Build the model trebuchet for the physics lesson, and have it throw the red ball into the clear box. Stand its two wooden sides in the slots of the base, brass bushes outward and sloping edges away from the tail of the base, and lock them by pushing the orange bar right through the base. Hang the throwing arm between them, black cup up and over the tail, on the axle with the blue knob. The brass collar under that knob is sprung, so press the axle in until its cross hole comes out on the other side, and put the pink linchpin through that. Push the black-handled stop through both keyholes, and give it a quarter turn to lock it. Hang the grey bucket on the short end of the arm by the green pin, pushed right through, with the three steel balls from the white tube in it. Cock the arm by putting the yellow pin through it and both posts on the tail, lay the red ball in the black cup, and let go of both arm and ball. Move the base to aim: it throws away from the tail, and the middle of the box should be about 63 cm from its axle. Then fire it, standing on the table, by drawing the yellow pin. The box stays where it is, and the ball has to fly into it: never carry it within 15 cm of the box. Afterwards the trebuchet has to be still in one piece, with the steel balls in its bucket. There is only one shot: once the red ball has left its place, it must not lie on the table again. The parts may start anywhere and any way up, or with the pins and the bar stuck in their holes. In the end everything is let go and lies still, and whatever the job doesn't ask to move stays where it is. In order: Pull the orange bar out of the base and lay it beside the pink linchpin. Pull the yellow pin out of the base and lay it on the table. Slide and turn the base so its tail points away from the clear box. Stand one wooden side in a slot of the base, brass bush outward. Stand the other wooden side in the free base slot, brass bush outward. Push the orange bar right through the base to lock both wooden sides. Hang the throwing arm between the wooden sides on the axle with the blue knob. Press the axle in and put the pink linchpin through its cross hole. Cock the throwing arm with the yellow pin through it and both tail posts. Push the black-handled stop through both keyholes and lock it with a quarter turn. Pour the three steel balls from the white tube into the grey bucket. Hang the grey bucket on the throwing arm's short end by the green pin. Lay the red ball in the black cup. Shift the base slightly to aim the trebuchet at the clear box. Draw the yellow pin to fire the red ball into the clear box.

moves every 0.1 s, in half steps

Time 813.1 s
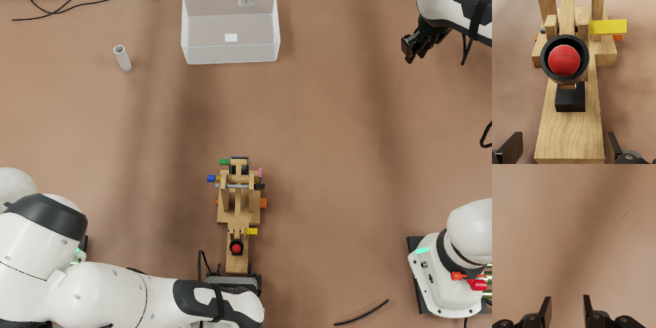C565 R608709420500600500590500543035e632616307 L491787306502565576600502496081e420650279

L511500499
L508498498
L504498500
hold
hold
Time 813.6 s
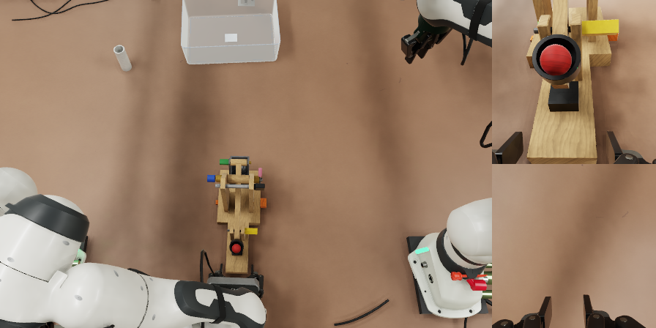C565 R608709420500600500590500543035e632616307 L493787306503564576600501495081e420651279

hold
L498500501501498497460
L498500501500498500460
L498500501500500500460
L498500501500500500460
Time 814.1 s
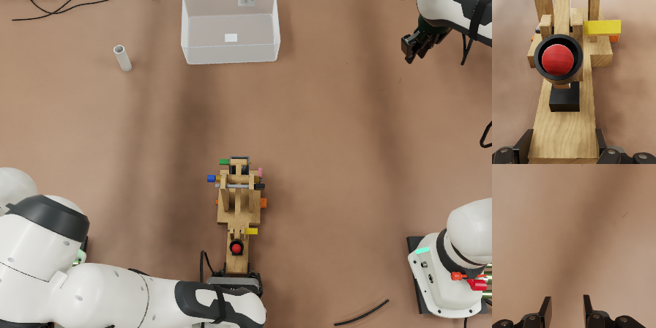C565 R608709420500600500590500543035e632616307 L492787306503564577600500496061e420651279

L500500500500500500460
L498500501500500500460
L498500501500500500460
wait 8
L500494500
L500490500496500500490
L507490501496498500490
L513492500496494500490
L521490501496492500490
L529490500496488500490
L534490502497486499490
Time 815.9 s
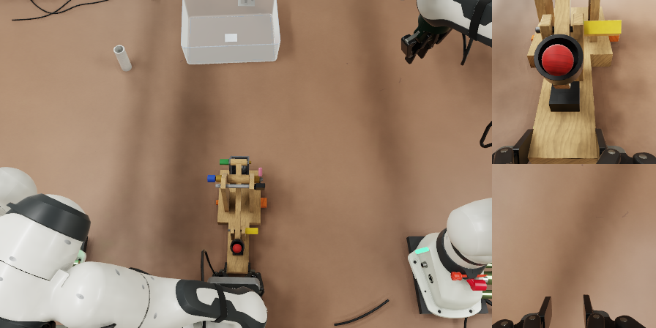C565 R608709420500600500590500543035e632616307 L493787306502565576600500497061e421651279

L538492500498486501490
L532492498498488501490
L530492499499488503490
L531492496497488504490
L530492497497490504490
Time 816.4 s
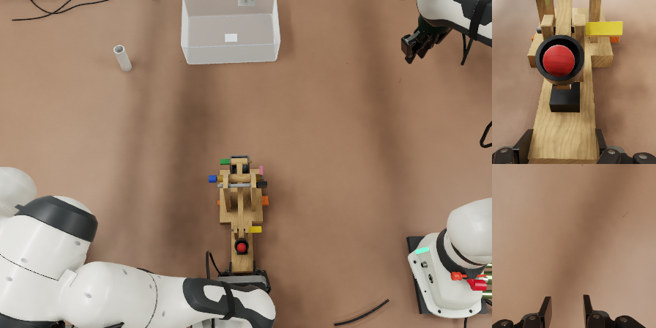C565 R608709420500600500590500543035e632616307 L497787307499565576600499503061e423653279

L525492497497492504490
L520492495497494504490
L517498494
L517504494500496504490
L513504494e506518484
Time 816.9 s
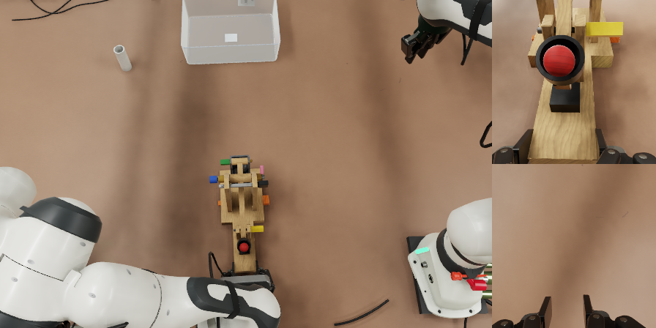C565 R608709420500600500590500543035e632616307 L498787307497564576600499505061e424655279

L511504495e504516485
L510504493
L508504494
L508504494
L508504494
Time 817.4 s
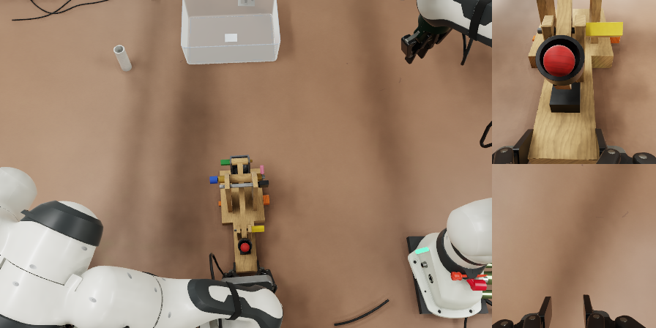C565 R608709420500600500590500543035e632616307 L499787307496564577600499506061e424656278

L506504495
L505504496
L502504495
L502504495
L502504495
L502504495
L502504495
L502504495
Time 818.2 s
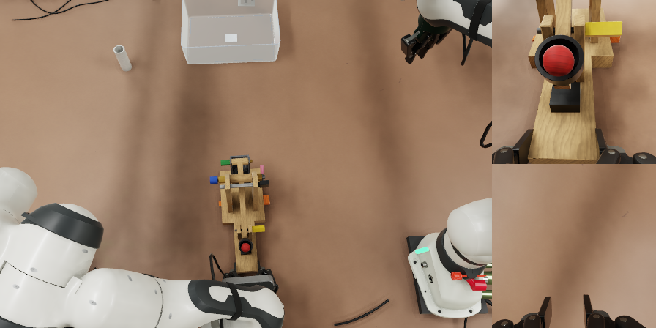C565 R608709420500600500590500543035e632616306 L499787307495564577600500507061e424657278

L502504495
L502504495
L502504495
R492502493499498503500 L502504495
R485504487500496504500 L502504495
R466512470501492511500 L502504495
R448518451500488518500 L502504495
R434524436502484523500 L502504495
R428524428504484527500 L502504495
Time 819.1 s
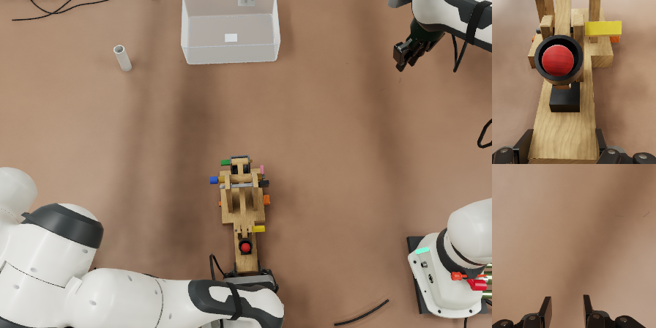C565 R600712414493600497587507548035e633616304 L499787307495564577600500507061e424657278

R430524427506484528500 L502504495
R431524429507484530500 L502504495
R432526430507484530500 L502504495
R432528430507484530500 L502504495
R451522448508488523500e537508456 L502504495
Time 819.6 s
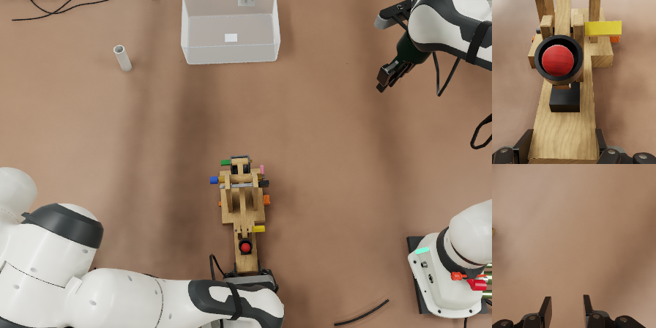C565 R587716401479598494579521557035e636617297 L499787307495564577600500507061e424657278

R451522448507488523500e539510462 L502504495
R446522446505488524500 L502504495
R436524439504486527500 L502504495
R451520452506490522500 L502504495
R450522450506490522500 L502504495
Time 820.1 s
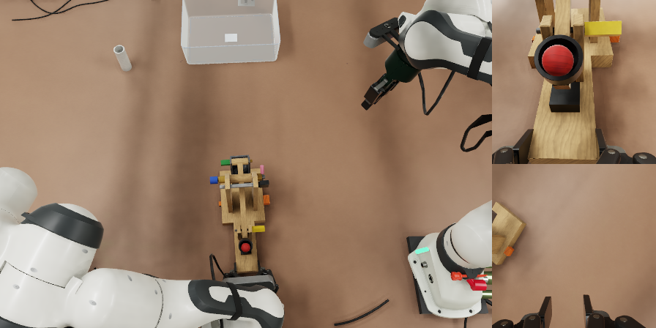C565 R577719391468594490570531564035e641618294 L499787307495564577600500507061e424657278

R447522448505490524500 L502504495
R437524441502488528500 L502504495
R453520456504492522500 L502504495
R452522454504492522500e534506493 L502504495
R448524451502492523500e535506499 L502504495
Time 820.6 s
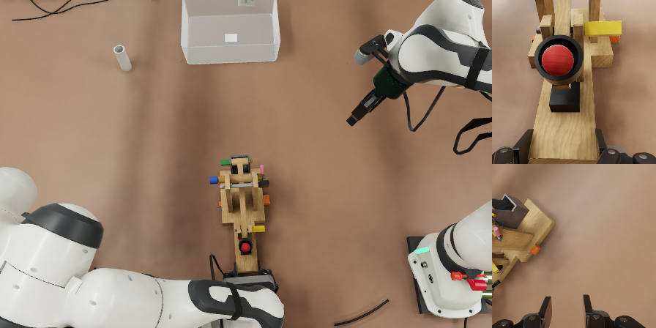C565 R566723381458589484560541569035e644618294 L499787307495564577600500507061e424657278

R440526442501490526500 L502504495
R455522455501492522500 L502504495
R455522455501492522500 L502504495
R451522452499492522500 L502504495
R441526446499490525500 L502504495
